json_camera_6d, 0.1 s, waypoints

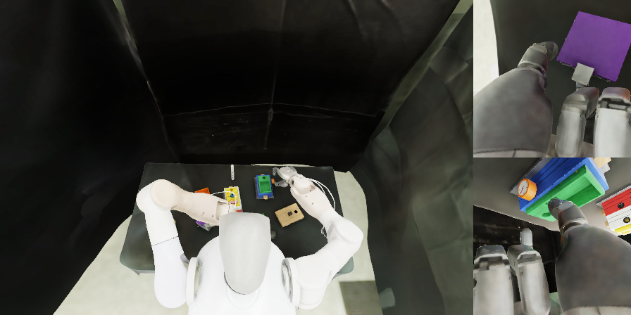R 225 123 1428, -28 33 90, 5 94 -33, 41, tips -49 -72 201, -45 -121 200, -22 -78 97, -3 -80 91, 16 -85 80. L -142 337 1276, -77 29 57, 59 -5 81, 44, tips -48 71 197, -46 125 198, -25 78 97, -3 80 93, 15 86 83. Camera 1352, -1 -56 -83
{"right": {"position": [0.225, 0.123, 1.428], "rotation": [0.959, 0.044, 0.278, 0.052, 0.943, -0.329], "gripper": 0.041, "thumb": [-0.049, -0.072, 0.201], "index": [-0.045, -0.121, 0.200], "middle": [-0.022, -0.078, 0.097], "ring": [-0.003, -0.080, 0.091], "little": [0.016, -0.085, 0.080]}, "left": {"position": [-0.142, 0.337, 1.276], "rotation": [-0.268, -0.954, 0.133, 0.586, -0.051, 0.809], "gripper": 0.044, "thumb": [-0.048, 0.071, 0.197], "index": [-0.046, 0.125, 0.198], "middle": [-0.025, 0.078, 0.097], "ring": [-0.003, 0.080, 0.093], "little": [0.015, 0.086, 0.083]}}

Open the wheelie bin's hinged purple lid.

{"right": {"position": [0.225, 0.123, 1.427], "rotation": [0.963, 0.048, 0.266, 0.044, 0.943, -0.330], "gripper": 0.043, "thumb": [-0.049, -0.072, 0.200], "index": [-0.045, -0.121, 0.199], "middle": [-0.022, -0.078, 0.097], "ring": [-0.003, -0.080, 0.091], "little": [0.016, -0.086, 0.080]}, "left": {"position": [-0.147, 0.323, 1.256], "rotation": [-0.269, -0.953, 0.137, 0.588, -0.050, 0.807], "gripper": 0.046, "thumb": [-0.047, 0.071, 0.197], "index": [-0.046, 0.125, 0.198], "middle": [-0.025, 0.078, 0.097], "ring": [-0.003, 0.080, 0.093], "little": [0.015, 0.086, 0.083]}}
